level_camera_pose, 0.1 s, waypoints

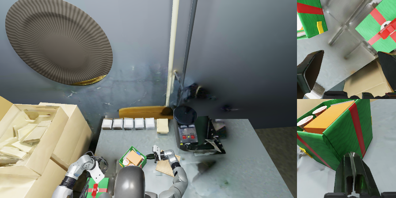R -5 1003 338, -96 27 -1, 8 33 94, 0. L -272 891 225, 21 98 1, -75 17 -65, 81. Camera 1071, 1 75 66, 100 -1 0
R499751335404527499508533594000 L432723306521598501425517435081

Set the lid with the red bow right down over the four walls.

R499751335404528499508532594000 L420734298520598500459508409081
